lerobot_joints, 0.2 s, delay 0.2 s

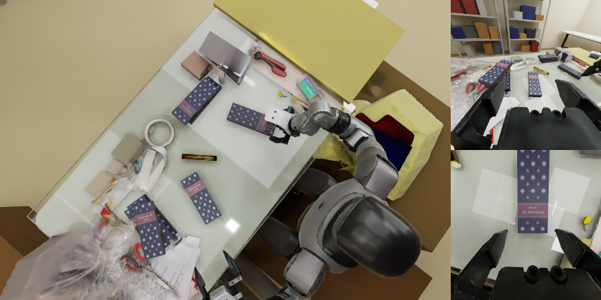R joints -24 -33 3 -13 77 88 -39, 262 -160 52, 39 14 -91, 30 -95 -1, 80. L joints 13 17 73 -37 -20 47 -82, 167 276 204, 90 -37 -25, -36 -93 7, 81. Camera 239 115 1131, 9 -10 -99, -78 -63 -1
{"right_j1.pos": -24.2, "right_j2.pos": -33.3, "right_j3.pos": 3.5, "right_j4.pos": -12.5, "right_j5.pos": 77.4, "right_j6.pos": 87.5, "right_j7.pos": -38.8, "right_grip.pos": 98, "left_j1.pos": 13.4, "left_j2.pos": 16.9, "left_j3.pos": 72.9, "left_j4.pos": -37.4, "left_j5.pos": -19.8, "left_j6.pos": 47.1, "left_j7.pos": -81.8, "left_grip.pos": 100}

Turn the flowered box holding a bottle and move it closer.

{"right_j1.pos": -26.5, "right_j2.pos": -33.9, "right_j3.pos": 15.6, "right_j4.pos": -2.4, "right_j5.pos": 61.2, "right_j6.pos": 73.4, "right_j7.pos": -24.0, "right_grip.pos": 86, "left_j1.pos": 18.2, "left_j2.pos": 22.0, "left_j3.pos": 67.0, "left_j4.pos": -39.0, "left_j5.pos": -26.0, "left_j6.pos": 55.9, "left_j7.pos": -76.6, "left_grip.pos": 100}
